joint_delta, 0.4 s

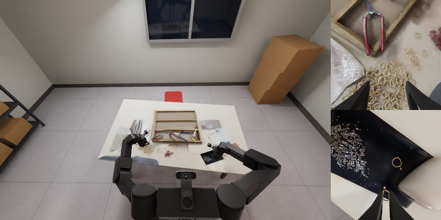R joints -67 57 98 -88 -70 14 60, 404 -331 44, 2 2 -100, 77 -64 0, 9. L joints 37 -34 -15 61 56 -59 -73, 516 282 97, 26 -55 -79, -83 -55 11, 49. Camera -122 73 1216, 68 3 -74, 1 -100 -3

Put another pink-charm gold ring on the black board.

R515493506526513511479495 L500500500500500500500501
